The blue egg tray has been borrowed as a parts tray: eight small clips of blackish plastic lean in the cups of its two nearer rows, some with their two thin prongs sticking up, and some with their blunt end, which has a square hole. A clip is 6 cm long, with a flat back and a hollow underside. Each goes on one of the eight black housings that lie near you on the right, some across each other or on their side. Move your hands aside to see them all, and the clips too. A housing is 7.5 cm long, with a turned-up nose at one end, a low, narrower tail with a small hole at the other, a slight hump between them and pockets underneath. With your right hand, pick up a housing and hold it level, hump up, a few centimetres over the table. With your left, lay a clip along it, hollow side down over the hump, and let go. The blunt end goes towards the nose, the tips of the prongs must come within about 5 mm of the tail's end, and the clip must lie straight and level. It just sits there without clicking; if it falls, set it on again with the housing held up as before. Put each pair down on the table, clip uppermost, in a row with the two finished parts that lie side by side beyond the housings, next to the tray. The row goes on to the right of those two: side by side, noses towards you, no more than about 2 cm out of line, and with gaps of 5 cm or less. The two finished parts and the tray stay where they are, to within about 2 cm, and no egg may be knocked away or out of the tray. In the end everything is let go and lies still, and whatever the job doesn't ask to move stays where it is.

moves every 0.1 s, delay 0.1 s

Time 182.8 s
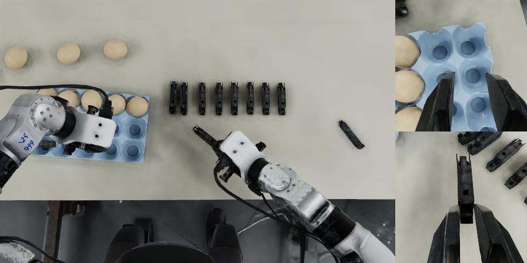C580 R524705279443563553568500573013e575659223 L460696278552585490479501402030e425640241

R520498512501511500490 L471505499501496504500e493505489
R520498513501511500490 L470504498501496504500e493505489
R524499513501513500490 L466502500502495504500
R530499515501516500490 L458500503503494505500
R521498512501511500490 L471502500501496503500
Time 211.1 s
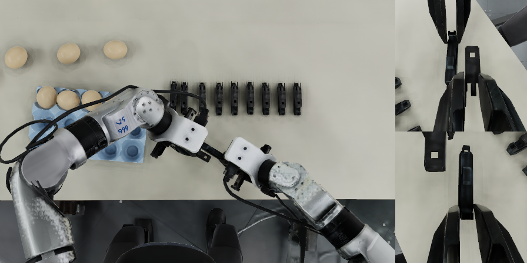C580 R524705273438570534549501587013e576656223 L508698273561571465452498412013e450646259

R495492505504499501490 L508503496
R495492505504499502490 L507504496
R496492505503499502490 L506504496
R496493505503499502490 L504503497
R497495503 L502502498
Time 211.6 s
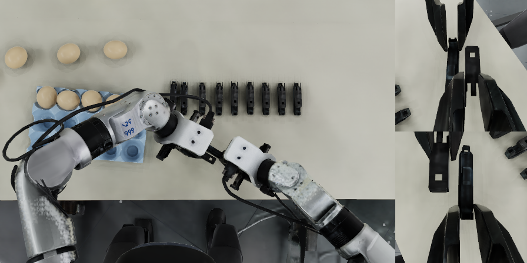C580 R524704274437569536549500587013e575656223 L511699272561571465452498413013e452647259

R498497502 L501501498
R499498501 L501501498
L501501498
L500501498
hold
hold
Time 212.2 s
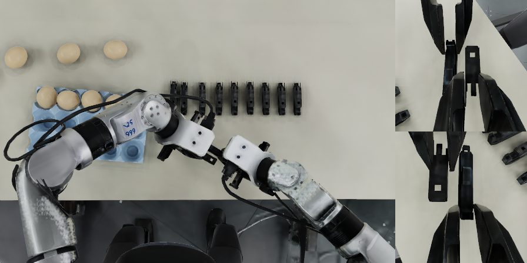C580 R523703275437568536549499587013e575656223 L511699272561571464451498413013e452647259

hold
hold
L501500504500501501490
L502500508500501503490
L504499513499501505490
L504498515499501505490
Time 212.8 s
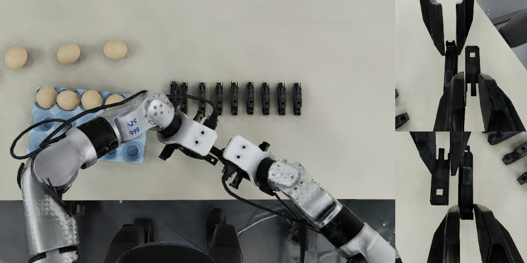C580 R523703275437568536549499587013e575656223 L512700273558572462450495414013e455648260

L503497515500501504490
L501498513
L501499510
L501501507
L501503506
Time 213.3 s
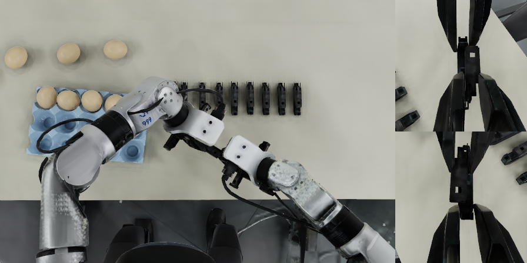C580 R524703275437569537549498587013e575656223 L513700276554574460448492415013e461649260

L500504505
L499505505
R498499499 L499505505
R498499499 L499505505
R497498499 L498504504
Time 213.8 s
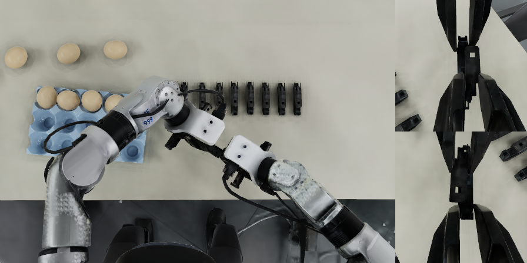C580 R524704275438570537550498587013e575656223 L514701276555573459447493416013e462650260

R497498499 L497504504501498502490
R497498499 L497504504501498502490
R497498499 L497504505501498502490
R497498499 L498504505501498502490
R498498500 L498504505501497502490
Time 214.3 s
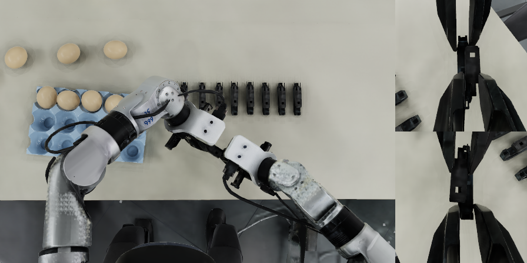C580 R524704275438570537549498587013e575656223 L513701276554573459447492416013e463651260

R498498500 L498503505502497501522
R498498500 L498503505502497501522
L498503504502498501516
R505505500499502497490 L500501502
R506505501499502497490 L500500502
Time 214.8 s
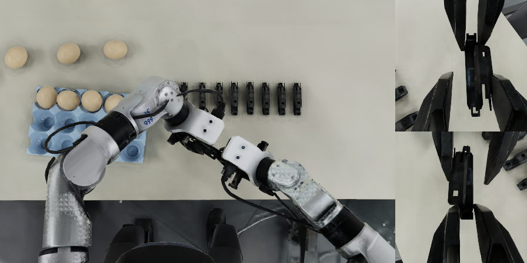C580 R522702275435567536547499588013e575656223 L513702277554574461449493415034e463651260

R505505500499502497490
R504504500
R503503501
R502501501
R502501501
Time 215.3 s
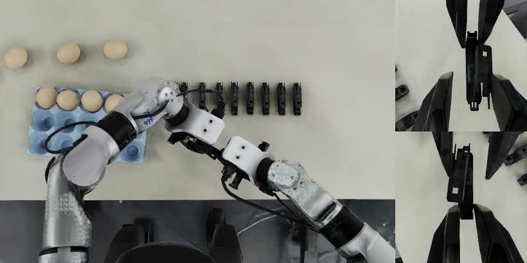C580 R523703274437569536548499588013e575656223 L513703277555574462449493414034e463651260

hold
hold
hold
hold
hold
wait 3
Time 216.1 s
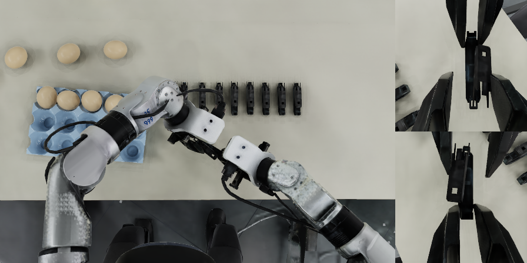C580 R523703275437569536548499587013e575656223 L513702277555575462449493414034e463651260

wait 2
L500500500500500500493
L500500500499500500493
L500499500500500500490
L500499500500500500493
L501499500500500499490
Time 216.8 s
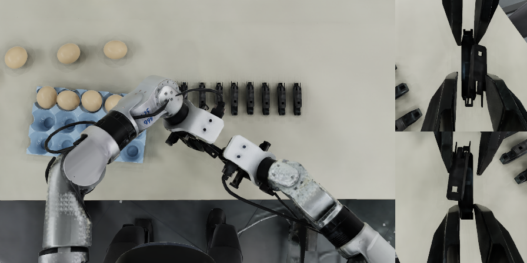C580 R524703275438569537549498587013e575656223 L513702277554575461449492414023e463651260

R499500498 L501499501500500499493
R498500498 L501499501500499499495
R498500499
R498500499 L501499501500499500481
R498500499 L501499501500499500482
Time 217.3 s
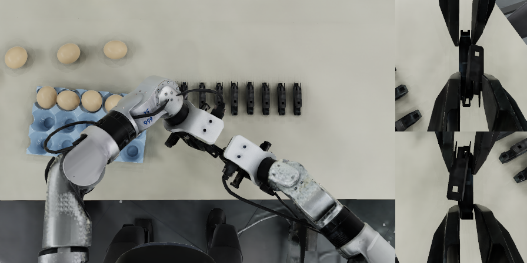C580 R524704275438569537549497587013e575656223 L513702277554574461448492415017e463650260

R497498499 L500500501500499500485
R497498499 L500500501500499500486
R497498499 L499500501501500500486
R497498499
R498499499
R498499499
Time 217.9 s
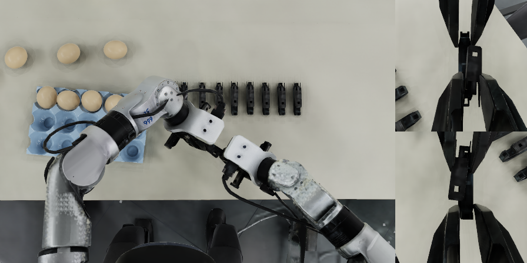C580 R524704275438570537549498587013e575656223 L513702277554574460448492415015e462650260

R498499500
R498499500
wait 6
L500499500
L499499499
L498498498
L498497496
L499495495
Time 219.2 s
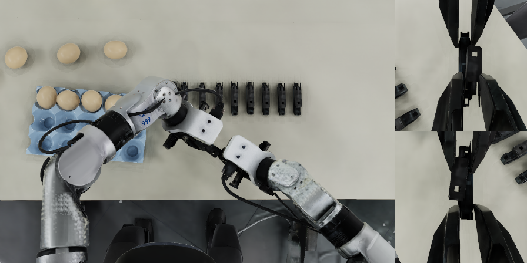C580 R523703275437569537549498587013e575656223 L512701276555574461449493414015e460649260

R502501500 L499494494
R503502500 L499493493
R504503501 L499493491
R506504501 L499494489
R507504502499502498490 L499495488
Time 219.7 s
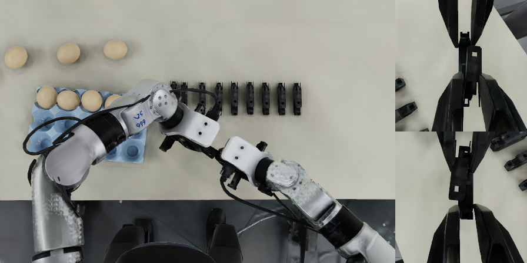C580 R521702274434567535547499588013e575656223 L510700276555576464451494413014e457647260

R508504502499502497490 L499496488498503499490
R508504502500502497490 L499496488498503499490
R507504503500502497490 L499496489498503499490
R507503503500502497490 L500496490497504500490
R507504503500503497490 L500497491497505500490
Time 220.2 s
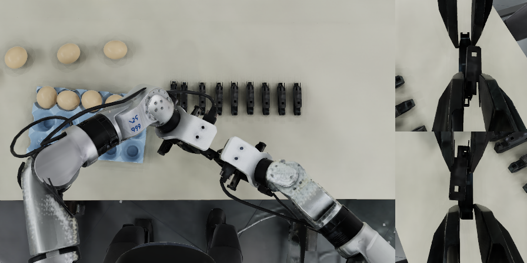C580 R521702274433567534546501589013e575656223 L509699275556576467453496412014e454646260

R507504504501503497490 L500497491497505500490
R507503504501503497490 L500496490497505500490
R507503504501503497490 L500496490497505500490
R507503504501503497490 L501497492497504499490
R508503504501503497490 L501498493498503499490
